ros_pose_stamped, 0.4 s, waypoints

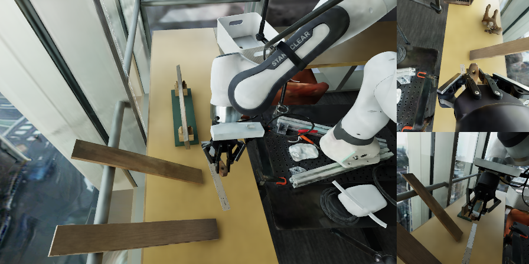R 501 182 208, -2 52 -86, 98 17 8, 31. Camera 569 499 827, 2 -60 -80, -100 -3 0
pose: {position: {x: 0.5005, y: 0.1819, z: 0.2079}, orientation: {x: -0.610, y: -0.745, z: -0.201, w: 0.179}}
gripper: {position: 0.0308}

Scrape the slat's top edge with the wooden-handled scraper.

pose: {position: {x: 0.4072, y: 0.2098, z: 0.1092}, orientation: {x: -0.646, y: -0.751, z: -0.098, w: 0.096}}
gripper: {position: 0.0001}
